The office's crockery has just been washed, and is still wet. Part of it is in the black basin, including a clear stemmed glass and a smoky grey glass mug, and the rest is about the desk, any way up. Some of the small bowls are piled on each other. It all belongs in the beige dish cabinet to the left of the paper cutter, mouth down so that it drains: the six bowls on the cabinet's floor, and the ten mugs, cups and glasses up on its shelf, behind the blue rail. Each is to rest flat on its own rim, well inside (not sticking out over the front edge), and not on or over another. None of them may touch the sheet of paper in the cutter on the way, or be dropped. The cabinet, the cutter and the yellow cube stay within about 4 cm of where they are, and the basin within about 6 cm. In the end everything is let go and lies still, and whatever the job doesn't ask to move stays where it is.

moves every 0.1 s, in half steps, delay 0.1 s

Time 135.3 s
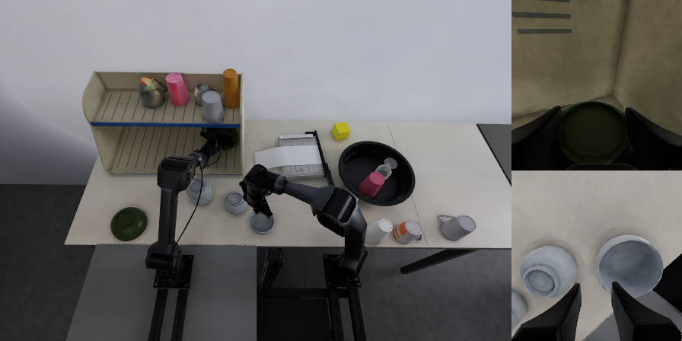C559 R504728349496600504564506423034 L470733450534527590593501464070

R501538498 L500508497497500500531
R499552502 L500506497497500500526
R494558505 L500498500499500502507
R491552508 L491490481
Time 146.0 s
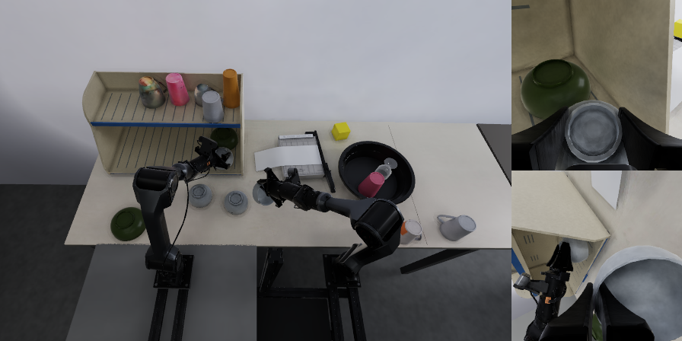C559 R509717372439552560528585455006 L471729415547550573584500446055

R498458523530496527495 L511526508
R497468518526496522495 L508520506
R498476513521496518495 L505514504499504502490
R498480509518496516495 L504512501
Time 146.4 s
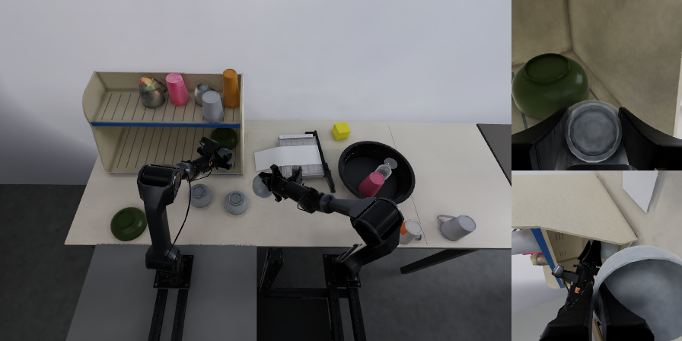C559 R510711375433534566516593468006 L472732416547551572584499446055

R498480509518496516495 L503512500
R498478509518496516495 L503514500
R497482508516496512495 L501514498
R495486504511496508495 L501512498
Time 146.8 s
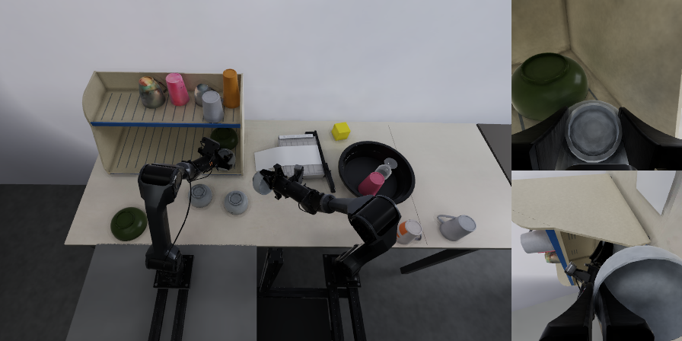C559 R511709377431524568509596474006 L473733416548551572584499445055

R494492501509496504495 L501508498
R494494498506496502495 L501508498
R494496498506496502495 L500508500
R494496498506496502495 L498508499
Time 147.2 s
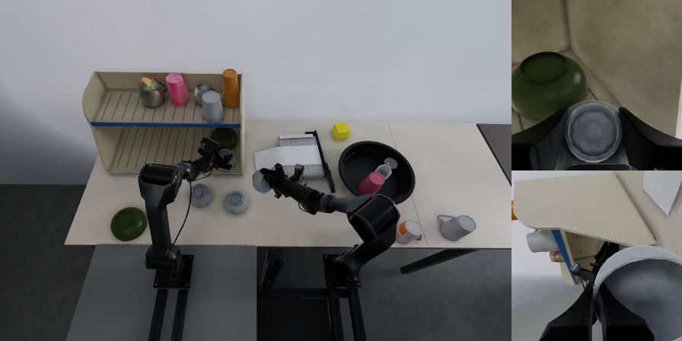C559 R511708378430522568507597477006 L473734416548551572584499445055

R496496499505496504495 L500506500
L501504498
hold
hold
